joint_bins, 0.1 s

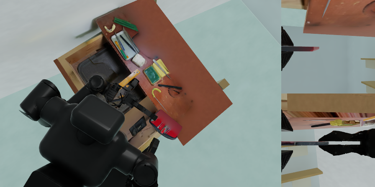R joints 79 -25 11 -111 73 11 -66, 81 -251 251, 99 10 3, -2 -10 99, 36. L joints 15 2 -15 -110 84 76 4, 179 -180 266, -6 -99 -10, -2 -10 99, 9. Camera 159 -119 1539, 7 5 -100, 52 -85 0

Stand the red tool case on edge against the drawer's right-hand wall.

128 125 126 124 127 127 133 84 128 128 128 128 128 128 128 0
